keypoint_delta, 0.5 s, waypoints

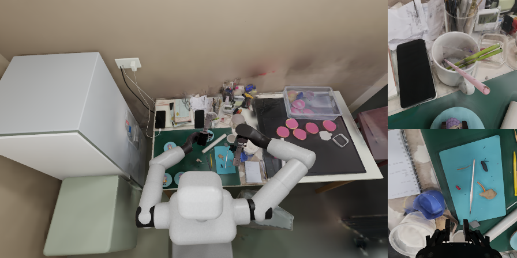R 244 1234 501, -1 100 1, -97 -1 23, 21. L 66 1313 680, 16 81 57, 97 0 -26, 27. Camera 1364, -2 88 48, 100 2 0

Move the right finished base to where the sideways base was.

R500500500496499501505500499 L330498505494501502503501498
